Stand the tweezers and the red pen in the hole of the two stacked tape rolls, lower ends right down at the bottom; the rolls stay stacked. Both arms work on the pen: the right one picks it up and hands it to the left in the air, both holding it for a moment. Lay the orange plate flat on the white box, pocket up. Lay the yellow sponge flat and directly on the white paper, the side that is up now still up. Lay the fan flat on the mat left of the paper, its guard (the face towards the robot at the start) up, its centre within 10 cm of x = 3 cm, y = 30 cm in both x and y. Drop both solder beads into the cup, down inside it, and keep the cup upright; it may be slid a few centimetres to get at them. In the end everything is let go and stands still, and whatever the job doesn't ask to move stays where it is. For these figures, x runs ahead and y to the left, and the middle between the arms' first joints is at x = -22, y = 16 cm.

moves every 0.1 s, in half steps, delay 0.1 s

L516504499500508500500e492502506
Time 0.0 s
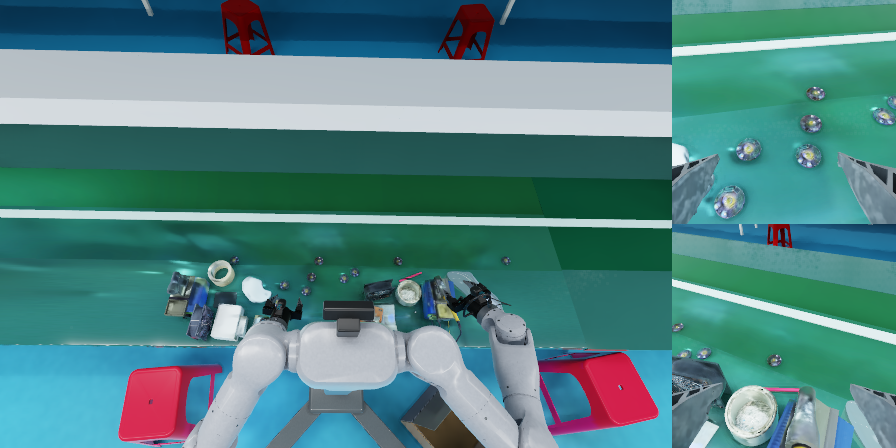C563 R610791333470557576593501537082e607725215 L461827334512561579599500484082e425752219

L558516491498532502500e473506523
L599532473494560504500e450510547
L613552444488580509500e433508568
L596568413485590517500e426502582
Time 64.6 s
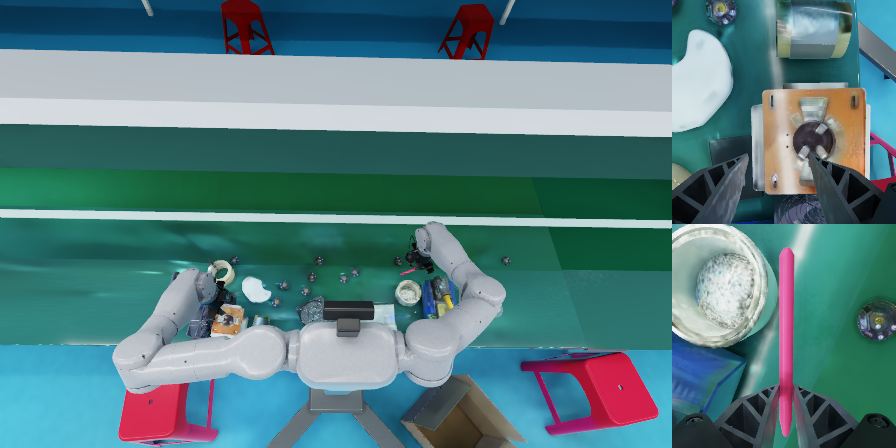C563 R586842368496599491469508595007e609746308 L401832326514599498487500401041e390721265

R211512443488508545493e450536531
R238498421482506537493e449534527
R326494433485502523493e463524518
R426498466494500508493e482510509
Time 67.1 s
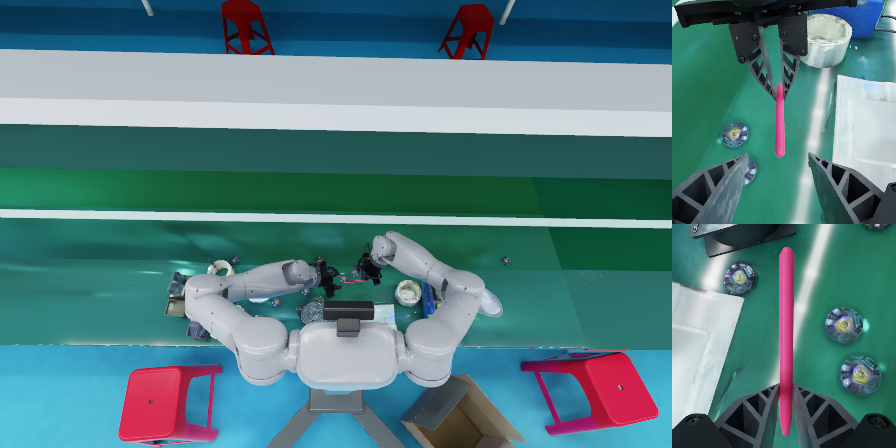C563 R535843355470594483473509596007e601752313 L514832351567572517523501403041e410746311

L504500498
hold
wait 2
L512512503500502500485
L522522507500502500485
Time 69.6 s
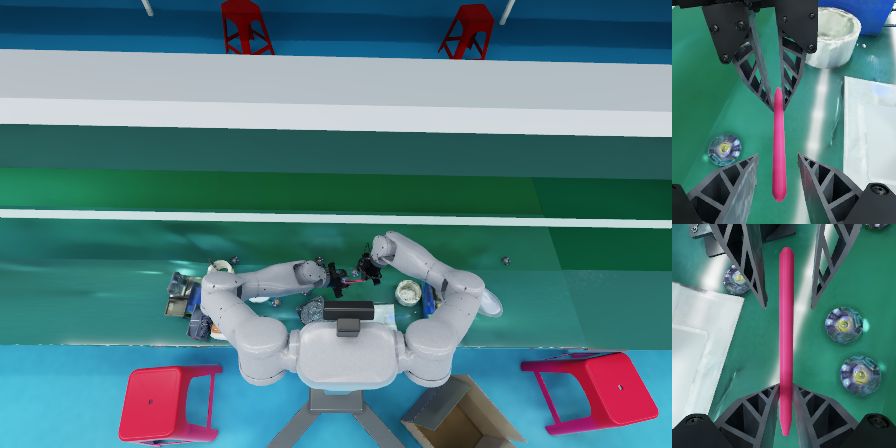C563 R535843355470594483473509596007e601752313 L522840353567572516523500403013e418752315

L500500498500500500488
L500500500500500500494
L500500500500500500494
L500500500500500500494
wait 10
R500500500500500500519
R500500500500500502519
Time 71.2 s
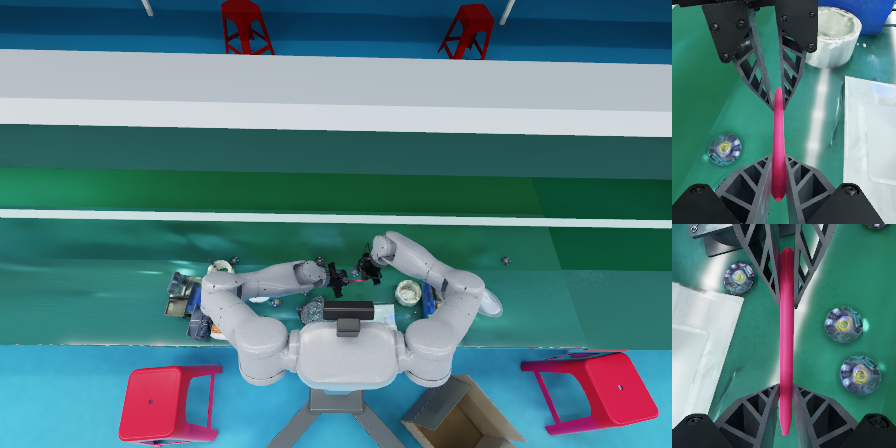C563 R535843355470594483473509596010e601752313 L522840353567572516522500403007e418752315

R500500500500500502514
hold
hold
hold
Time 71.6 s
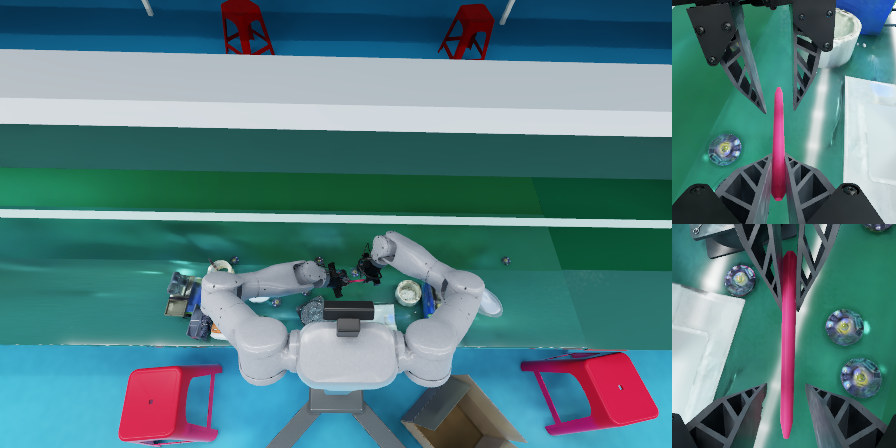C563 R535843355469593482473509596024e602751313 L522840353567572516522500403007e418752315

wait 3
R504488502
R510478501
R512470505
R512470505
R512470505
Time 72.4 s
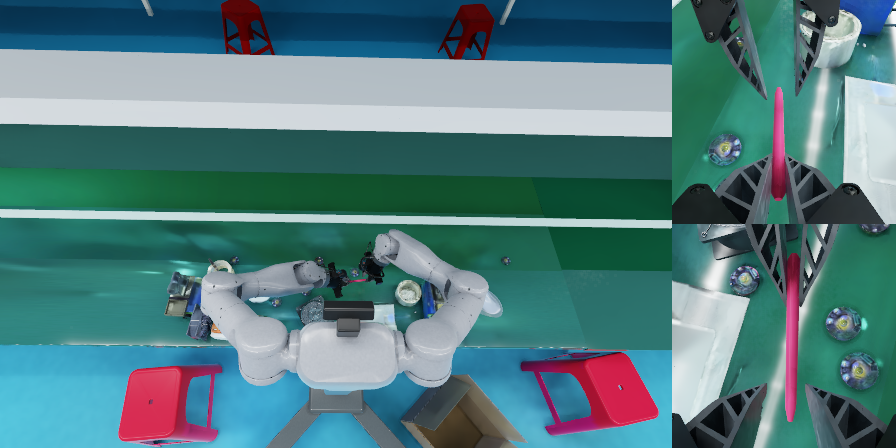C563 R537838355469593482473509596024e604749312 L522840353567572516522500403007e418752315

R512470505
R512470507
R508474506
R504486504
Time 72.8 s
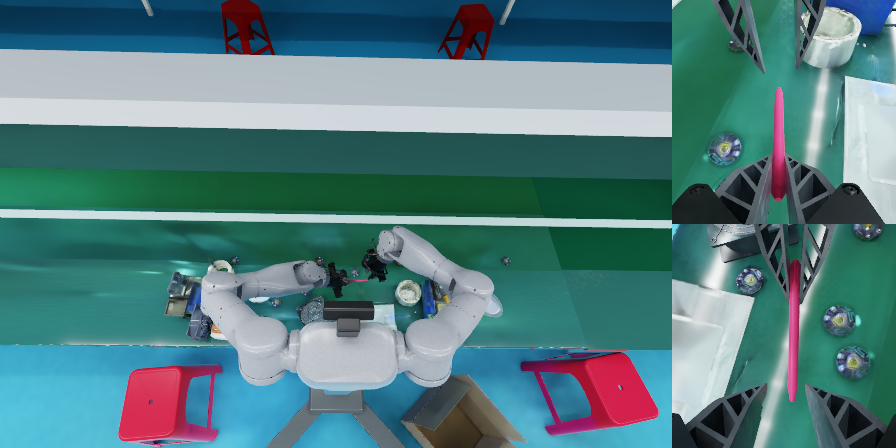C563 R539833356469593482473509596024e606747312 L522840353567572516522500403007e418752315

R500494502
hold
hold
L486478497
L474458495
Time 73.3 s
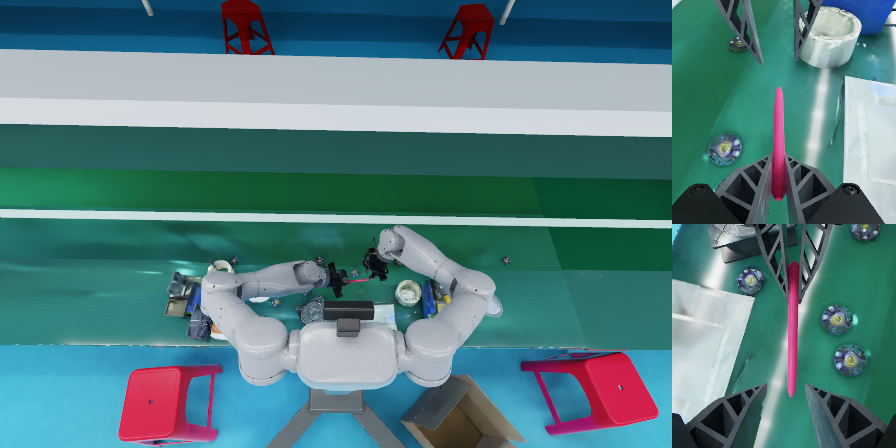C563 R539833356469593482473509596024e606747312 L522839352568572515522500402007e417751314

L464446502
L464442502
L478464503
L492486504
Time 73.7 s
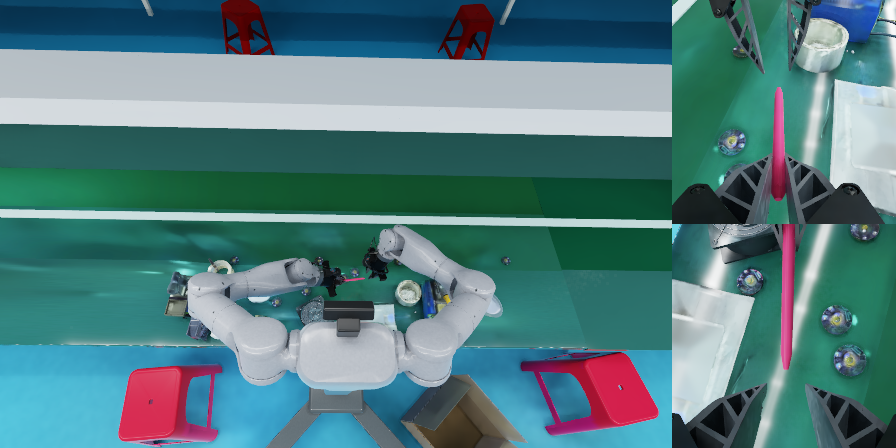C563 R539832356469593482473509596024e606747312 L516830351567572516522500403007e411746312

L500496502
L498498504
L498498504
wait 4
L496500502e500498500
L483502511502502504494e496490502
L461506520507504510494e492480502
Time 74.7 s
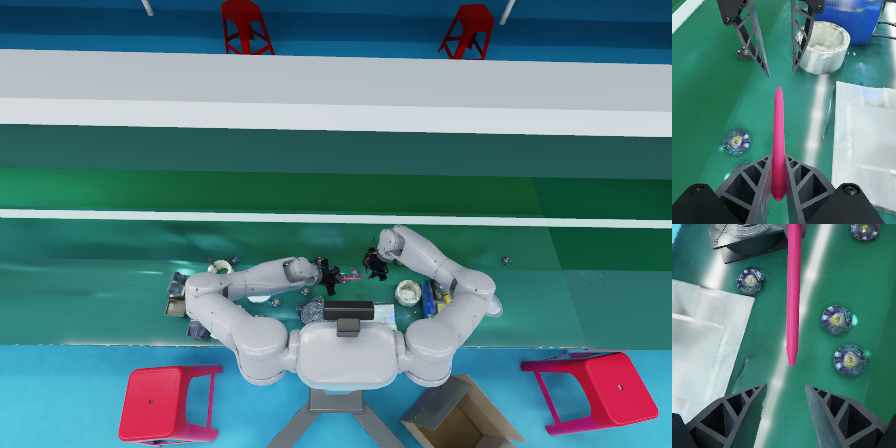C563 R539832356469593482473509596024e606747312 L515829352567572516522501402007e410744312

L437510529511506515494e486470501
L418508538513506521494e482462499
L396506549515506527494e478454497
L375502556518508529494e476446493
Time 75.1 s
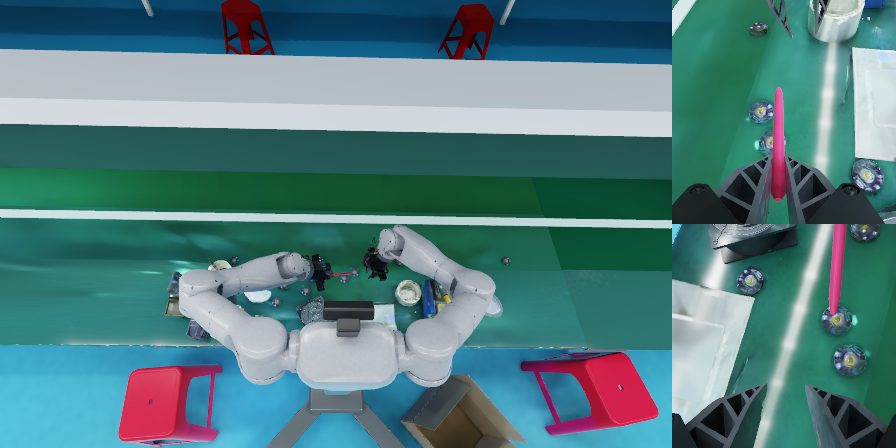C563 R539832356469593482473509596024e606747312 L499831360557580519516512402007e407737311

L355496562518506533494e473440485
L335486565518502537494e471438479
L321476563516500539494e470438469
L307466558514498541494e470440461
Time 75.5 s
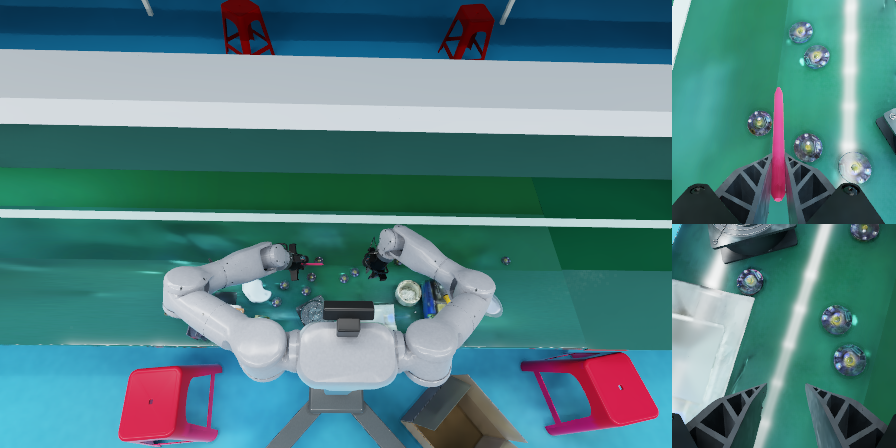C563 R539832356469593482473509596024e606747312 L467829372536589528507527404007e401725307

L298456548514496541494e470444453
L294450535512492539494e469450444
L293446519508488538494e471460437
L298446502506486536494e475470433
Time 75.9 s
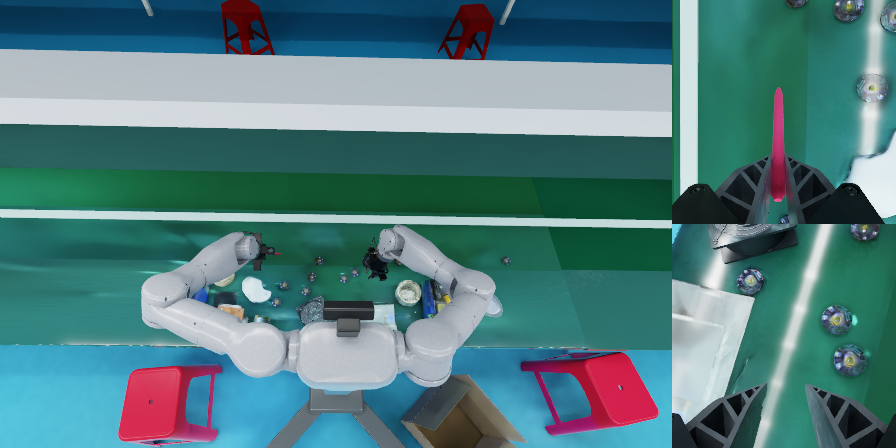C563 R539832356469593482473509596024e606747312 L425819379508593535501535406007e395716297

L309450486504484532494e476482429
L324458469501482528494e480496429
L344468456499482522494e484510431
L367482449497482518494e487522435
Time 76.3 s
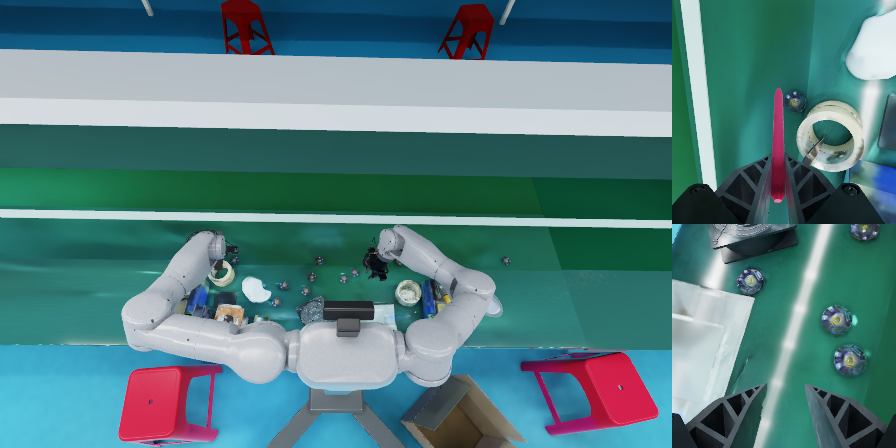C563 R539832356469593482473509596024e606747312 L388811373484592535504536407007e391714284

L391496446495482514494e491534444
L417510446493484510494e496544454
L437524449492488508494e500548464
L460532458490490507494e503558472
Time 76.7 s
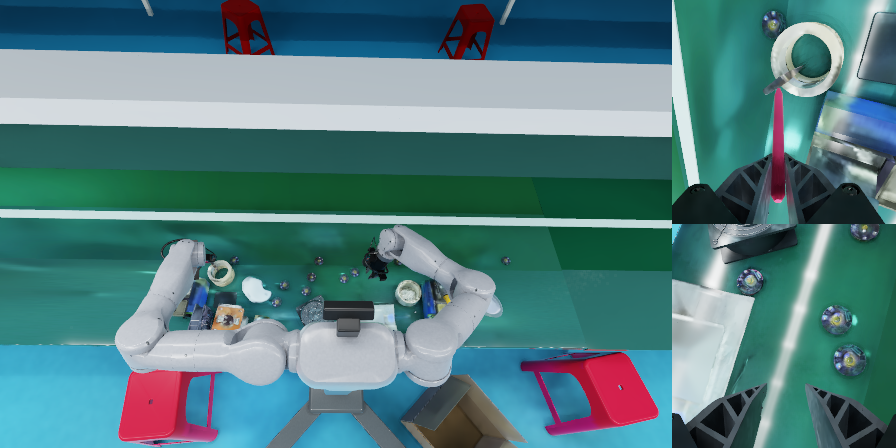C563 R539832356469593482473509596024e606747312 L369812361471592528510532406007e390722274

L485536475492492502494e507564484
L501534490494496502494e510560495
L512534497494500500494e512556503
L520534503492500500494e513552511
